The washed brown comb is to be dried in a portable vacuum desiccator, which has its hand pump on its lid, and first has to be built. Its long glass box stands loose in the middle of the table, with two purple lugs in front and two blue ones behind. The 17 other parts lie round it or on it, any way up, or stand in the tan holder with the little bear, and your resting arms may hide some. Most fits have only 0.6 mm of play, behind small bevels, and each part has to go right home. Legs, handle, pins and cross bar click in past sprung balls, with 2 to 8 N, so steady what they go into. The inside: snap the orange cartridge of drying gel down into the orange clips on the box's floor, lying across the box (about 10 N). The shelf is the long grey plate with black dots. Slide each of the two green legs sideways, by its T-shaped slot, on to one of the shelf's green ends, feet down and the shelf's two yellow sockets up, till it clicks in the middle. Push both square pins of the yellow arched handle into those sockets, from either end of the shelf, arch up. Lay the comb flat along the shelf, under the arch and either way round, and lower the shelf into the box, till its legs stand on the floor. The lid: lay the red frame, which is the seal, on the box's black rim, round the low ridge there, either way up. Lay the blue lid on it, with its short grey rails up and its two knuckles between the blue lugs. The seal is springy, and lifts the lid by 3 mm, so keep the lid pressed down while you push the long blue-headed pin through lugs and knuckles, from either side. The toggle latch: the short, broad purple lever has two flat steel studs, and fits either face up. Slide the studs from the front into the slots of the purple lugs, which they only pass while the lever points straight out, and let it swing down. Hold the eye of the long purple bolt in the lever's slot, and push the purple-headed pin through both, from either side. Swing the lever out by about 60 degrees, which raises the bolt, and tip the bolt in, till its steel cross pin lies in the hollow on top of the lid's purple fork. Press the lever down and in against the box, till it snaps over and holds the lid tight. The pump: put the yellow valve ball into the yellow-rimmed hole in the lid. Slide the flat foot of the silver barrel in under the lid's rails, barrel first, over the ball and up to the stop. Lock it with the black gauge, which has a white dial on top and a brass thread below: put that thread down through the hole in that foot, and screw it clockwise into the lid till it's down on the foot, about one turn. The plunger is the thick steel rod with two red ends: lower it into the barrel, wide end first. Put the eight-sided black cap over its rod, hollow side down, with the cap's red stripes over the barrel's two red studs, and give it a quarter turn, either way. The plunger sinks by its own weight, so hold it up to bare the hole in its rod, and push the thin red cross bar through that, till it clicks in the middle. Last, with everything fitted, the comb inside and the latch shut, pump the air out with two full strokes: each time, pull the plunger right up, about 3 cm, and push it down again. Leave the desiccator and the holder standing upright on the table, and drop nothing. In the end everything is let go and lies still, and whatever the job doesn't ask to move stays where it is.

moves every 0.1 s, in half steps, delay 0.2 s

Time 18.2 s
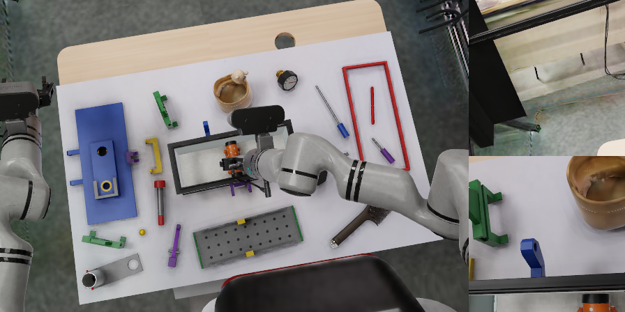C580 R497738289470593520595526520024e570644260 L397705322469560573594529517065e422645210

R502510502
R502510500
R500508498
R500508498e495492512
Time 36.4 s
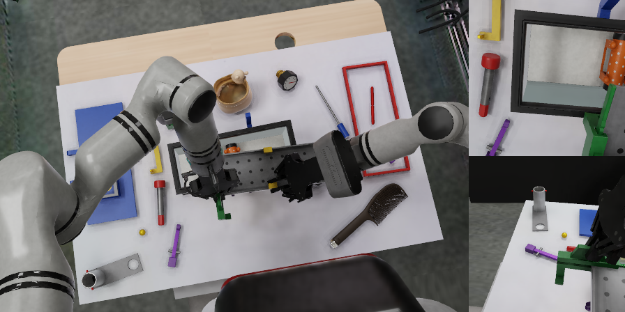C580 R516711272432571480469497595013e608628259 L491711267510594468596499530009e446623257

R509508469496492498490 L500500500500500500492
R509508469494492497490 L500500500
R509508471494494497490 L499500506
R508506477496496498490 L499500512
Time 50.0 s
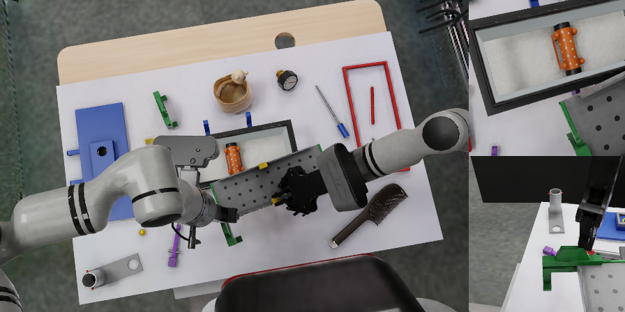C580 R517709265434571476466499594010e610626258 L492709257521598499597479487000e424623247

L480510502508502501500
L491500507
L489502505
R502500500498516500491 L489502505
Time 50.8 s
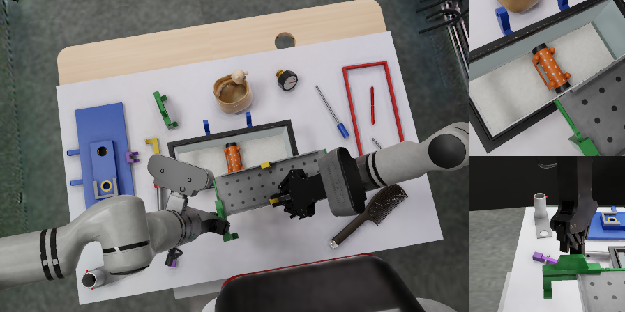C580 R517708265431571485480502598010e614626254 L489713257528595512591477466000e415625238

R506500505500536500491 L496500502
R504498504500536500491
R502498504504534500491
R502500502502534500491
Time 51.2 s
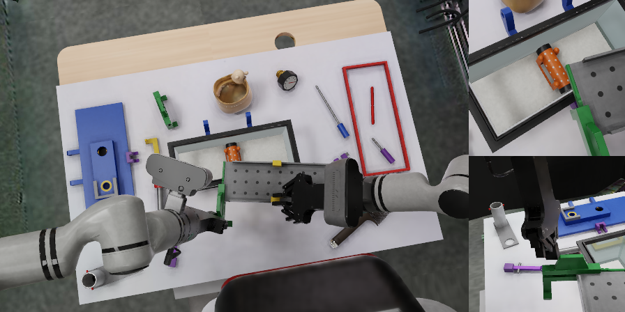C580 R517708266430571504509504599010e618625246 L488714258527595513592478467000e415625238

R500498500500536500491
R500498502500522500491
R501500508502508500491
R503500510
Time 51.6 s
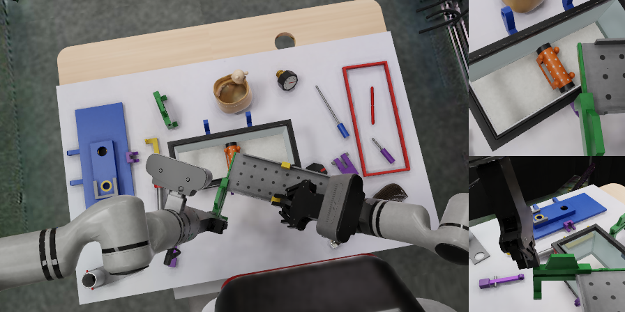C580 R517708265433571519531504595010e618634226 L488714258527595513592478467000e415625238

R503500508
R503500508
R503498510
R503498510
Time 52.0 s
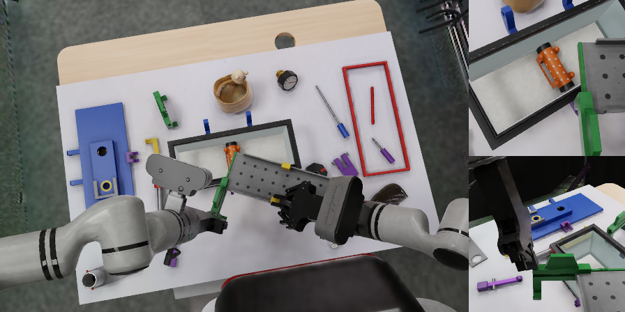C580 R517708265433571520533504594010e617635223 L488714258527595513592478467000e415625238

R503500510
R503500508
R503498508
R503498510
R503498510
R503498508
R503498508
R503498508
R503498508
R503498508
R501500508
R501500506
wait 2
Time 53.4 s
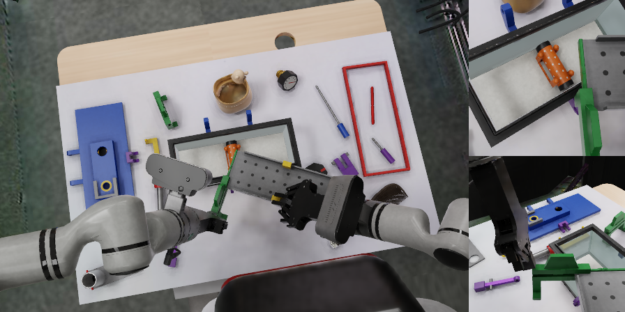C580 R517708266433571521534503594010e617635223 L488714258527595513592478467000e415625238

hold
L474498501
L447496503
L437502484500494500500
L447508463502488498500
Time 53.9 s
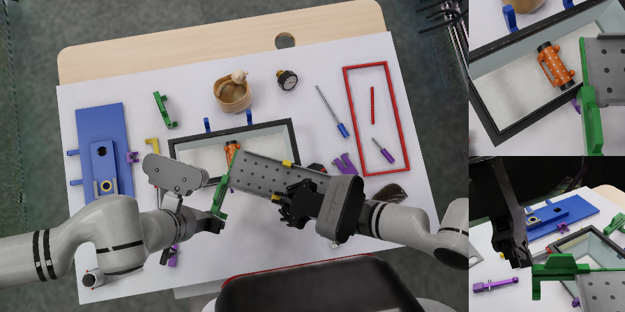C580 R517708266433571522534503594010e617635223 L485713258528595513591478466000e413624235

R501496494 L466518440504484496500
R501490488 L478522432504480496500
R501490486 L489516445502486496500
R498492482498492502491 L491516447502486496500
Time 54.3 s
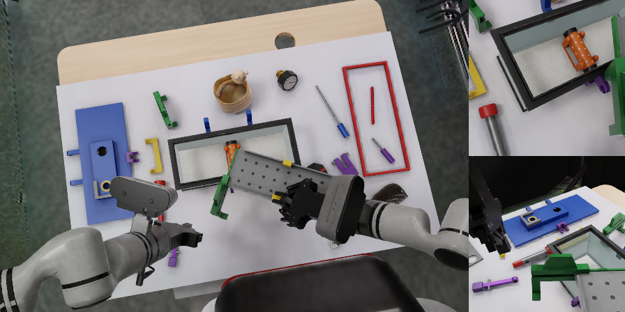C580 R518707266433571522534502594010e617635223 L476715251528594519594478473000e405624221

R496492478498486502491 L490518439504482496500
R496494482500488500491 L492518441500486496500e509516388
R492500483500484500491 L493516443503486494500e518504379
R486502479500476502491 L490518439505480494500
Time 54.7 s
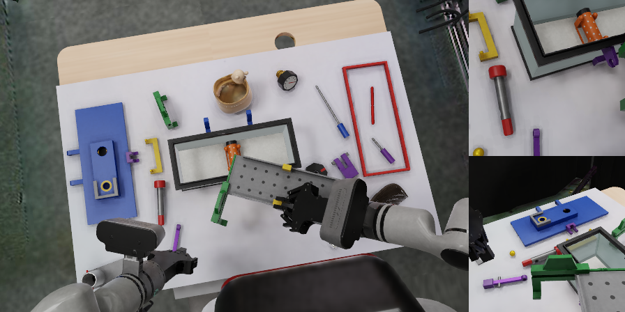C580 R518706264432571518529503596010e619633226 L474718240528593524596476483000e404628201

R491502487500480502491 L490518439500484498500
R493504487500480502491 L491516443502486496500
R490506481500474502491 L490518437505482494500
R493502487500480500491 L490518437500486498500e543468406
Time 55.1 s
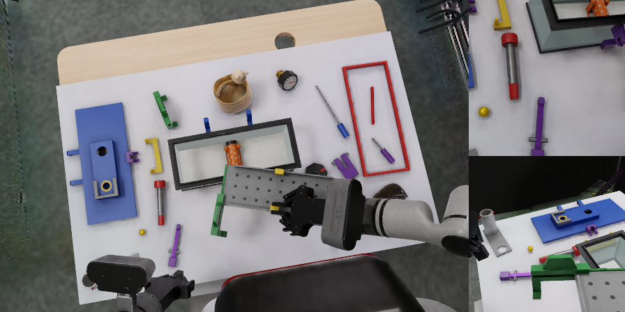C580 R516706261430570509515502599010e620629236 L473721230528591531596473493000e408626179

R491502489500480502491 L497508470e529486451
R488506479500472502491 L501502494
R488508483500472502491
R484508480500470502491
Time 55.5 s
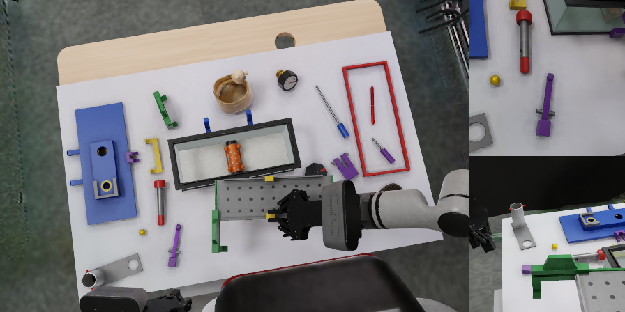C580 R515708258428570497497500600010e618624249 L471723221527590534596472499000e414622165

R483520468496474504491
R478524462495476506491e478550480
R478530458493492507491
R478532462495504510491
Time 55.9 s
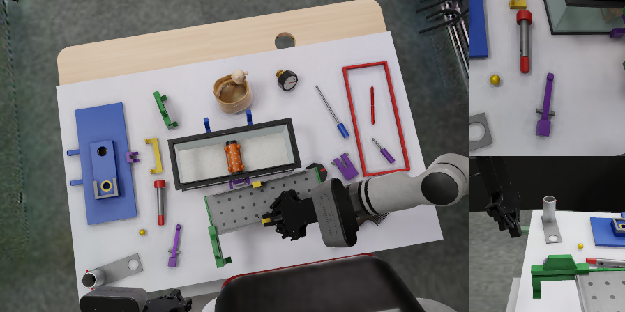C580 R512712255430569484475497597010e613625255 L471723221527590534596472499000e414622164

R481536466493516509491 Le509500489
R481534472495522510491 Le509500489
R483532472495522510491
R484526474493520509491
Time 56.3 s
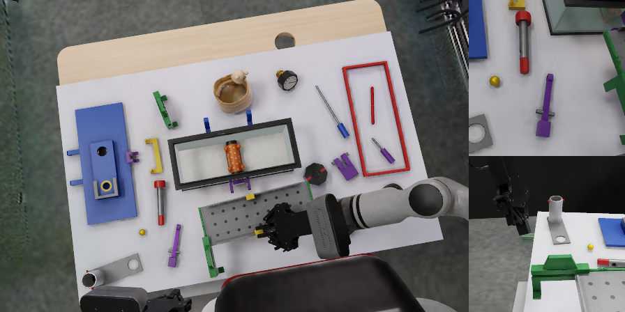C580 R509719250425565487480496598010e611635245 L471724221527590534596472499000e415622163

R484520478493518507491
R486508483495510506491
R487504487496506504491
R489506489496508504491
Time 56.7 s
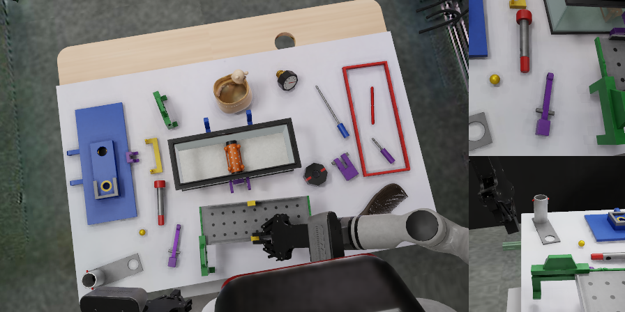C580 R508725248421562496492497600010e609641232 L471724221527590534596472499000e416622163

R489508485497506506491
R489506487497506506491
R487502487496506504491
R487502487496506504491
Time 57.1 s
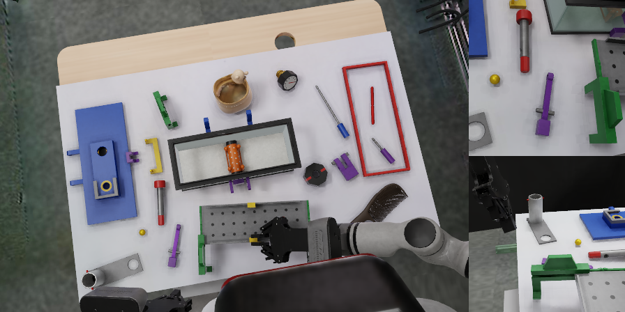C580 R507728247420560500497497600010e607644226 L471724221527590534596472499000e416622163

R489504487498506504491 Le509500491
R491502487495504506491 Le509500491
R491496489496502504491
R491494491
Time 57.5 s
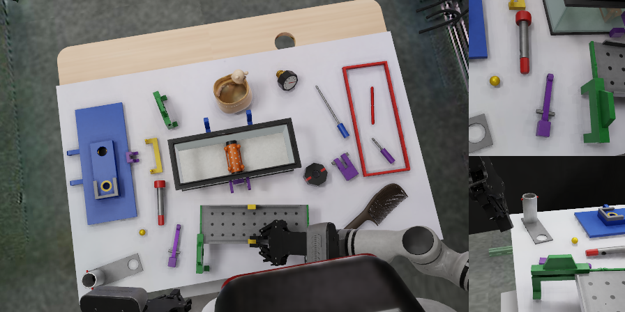C580 R507730246420560503502497600010e606645222 L471724221527590534596472499000e416622162

R491494491
R495496493
R495494491
R493494491
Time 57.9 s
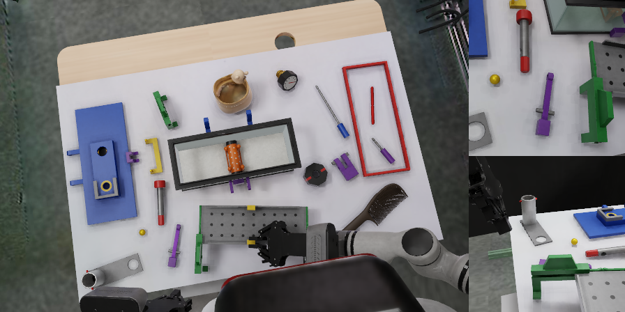C580 R506730246420559503503498600010e605645221 L471724221527590534596472499000e417622162

R493494491
R493496491
R493496491
R493494491
R493494493
R493494493
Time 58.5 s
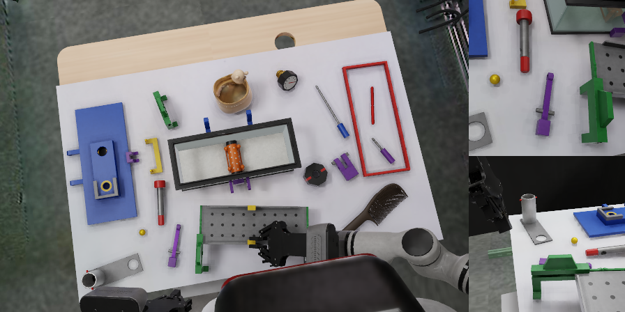C580 R506730246420559503503498600010e605645221 L471724221527590534596472499000e417622162

R493494493
R493492493
R493492493
R493494493
R493496491
R493496491
R493494493
R493494493
R493494493
R493494493
R493494493
R493494493
R493494493
R494496495
R498498498
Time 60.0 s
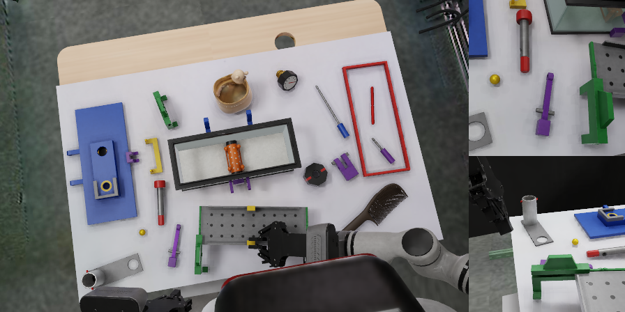C580 R506730245419559503503499600010e605645221 L471724221527590534596472499000e417622162

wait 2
R498504498500500502491
R500508498500500504491
R500508498
R498506498498500504491
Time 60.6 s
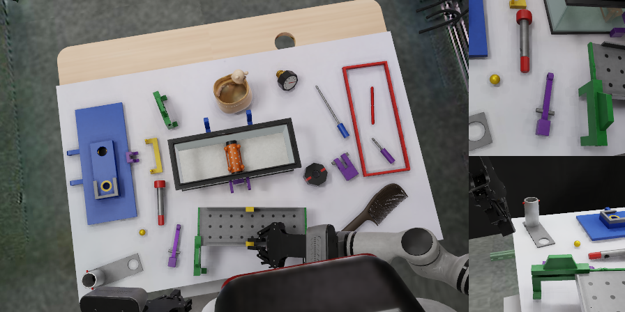C580 R506730245419558502502498600010e604646221 L471724221527590534596472499000e417622162

R498510500
R500508500
R498506498500502504491
R500508500
